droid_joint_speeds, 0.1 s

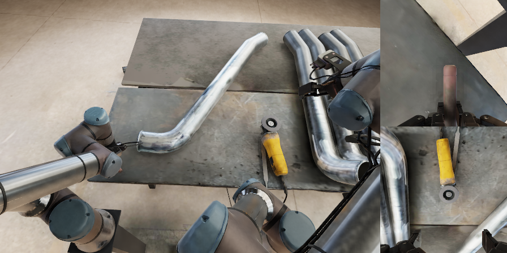R joints 46 -127 111 -95 -70 -40, 373 -403 428, 49 0 -87, 0 100 0, 88. L joints 60 -104 148 -127 -89 -77, 282 348 40, -9 7 -99, -74 66 12, 19. Camera -119 -11 924, 57 1 -82, 5 -100 2

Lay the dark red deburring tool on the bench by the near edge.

[0.00, 0.00, 0.00, 0.00, 0.00, 0.00, 0.00, 0.00, 0.03, 0.02, -0.05, 0.00, 0.00, 1.00]
